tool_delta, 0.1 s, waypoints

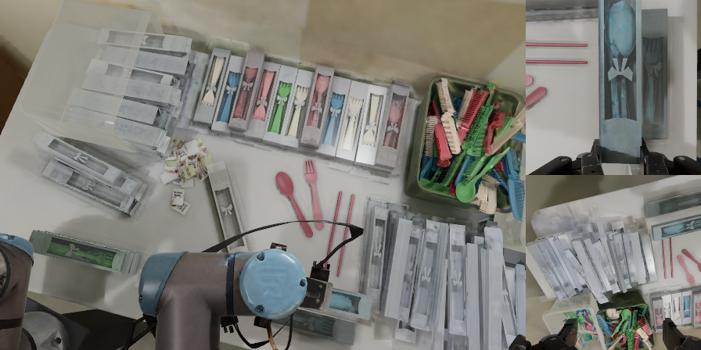R 310 456 -79, 18 90 41, -89 -3 46, 87. L 12 766 1, 0 100 0, -23 0 -97, 38. Camera 856, 0 96 27, 100 0 0

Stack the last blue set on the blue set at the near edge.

R500500500 L499547521500501499490
